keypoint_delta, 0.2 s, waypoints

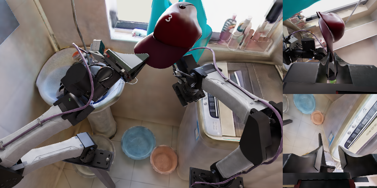R 211 667 451, 6 92 39, 91 -21 35, 49. L 5 370 410, 70 -32 64, -12 -93 -34, 12. Camera 1288, 0 80 59, 100 0 0

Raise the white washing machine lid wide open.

R524502482535511482545495468 L500500500501511504499489496
